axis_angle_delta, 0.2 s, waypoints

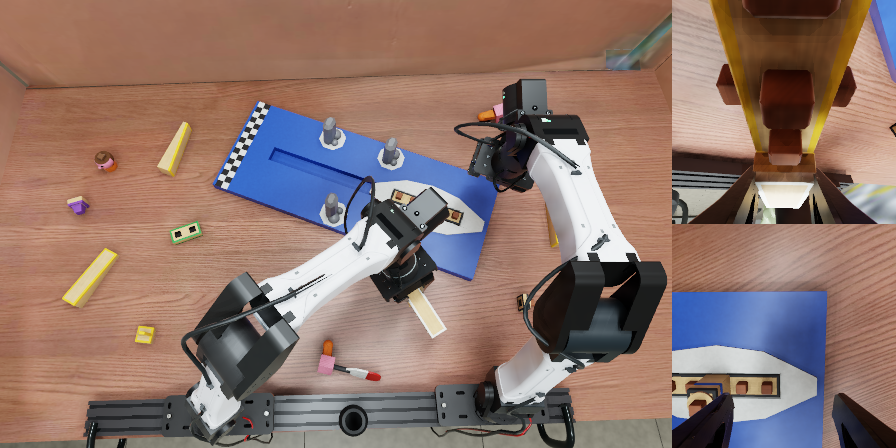R 409 -279 161, 26 -9 -96, -40 -92 -2, 57. L 196 -112 118, -26 -32 -91, 48 -86 17, 31. Camera 32 32 909, 36 -1 -93, -4 -100 0

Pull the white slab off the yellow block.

right position: 0.0 0.0 0.0; rotation: 0.74 -0.67 -0.07 0.4; gripper: 5.8
left position: 0.6 2.5 3.0; rotation: -0.23 -0.82 -0.52 24.5; gripper: 1.7
